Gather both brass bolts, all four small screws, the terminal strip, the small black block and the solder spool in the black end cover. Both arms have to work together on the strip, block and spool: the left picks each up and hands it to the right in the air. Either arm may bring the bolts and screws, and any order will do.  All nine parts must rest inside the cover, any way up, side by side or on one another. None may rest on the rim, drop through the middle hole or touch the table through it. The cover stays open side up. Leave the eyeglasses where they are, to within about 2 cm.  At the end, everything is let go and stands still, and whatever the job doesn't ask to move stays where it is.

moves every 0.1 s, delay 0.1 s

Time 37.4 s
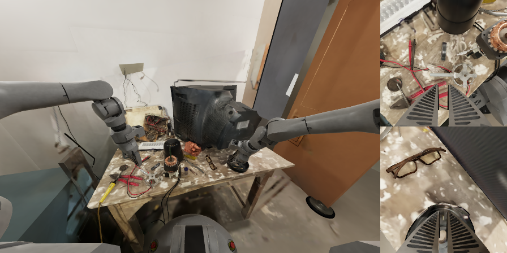C526 R570640396480588542538467587015e622522295 L427616364510599510584497447019e389501291 E500527

R502489495
R503476490500499499500
R502465489500496498500
R500462489501494498500
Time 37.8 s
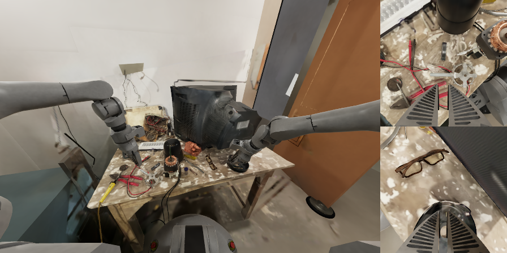C526 R571637393479589541537469587015e624521293 L427616364510599510584497447019e389501291 E500527

R494470488501490497500
R487478486500486495500
R477489482499479493500
R469495479499474492500e495490508
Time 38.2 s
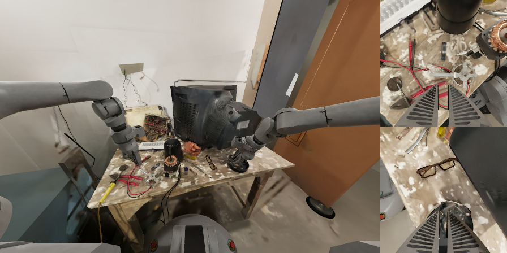C526 R568628384479591535519468593015e625515289 L427616364510599510584497447019e389501291 E500527

R464500478497473491505e489490517
R462504478496473490505
R461507479494473489500
R460508480493473489500
